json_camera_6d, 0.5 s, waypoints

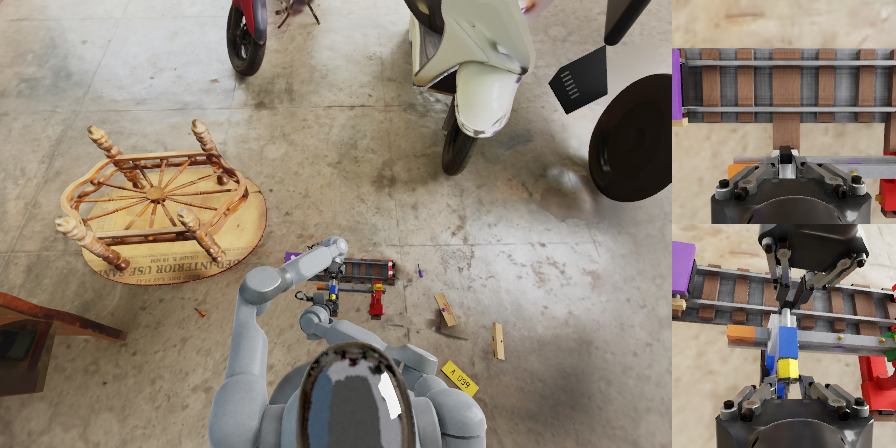R -15 315 1435, 19 -3 98, 98 -5 -19, 23. L -10 231 1479, -1 48 88, 100 4 -1, 14. Camera 1541, -1 -47 -88
{"right": {"position": [-0.015, 0.315, 1.435], "rotation": [-0.059, -0.998, -0.014, 0.979, -0.055, -0.195], "gripper": 0.023}, "left": {"position": [-0.010, 0.231, 1.479], "rotation": [0.045, -0.876, 0.480, 0.999, 0.043, -0.014], "gripper": 0.014}}

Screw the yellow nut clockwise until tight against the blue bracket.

{"right": {"position": [-0.014, 0.314, 1.436], "rotation": [0.043, -0.999, -0.023, 0.999, 0.043, -0.008], "gripper": 0.000}, "left": {"position": [-0.010, 0.230, 1.479], "rotation": [0.043, -0.878, 0.477, 0.999, 0.042, -0.014], "gripper": 0.000}}
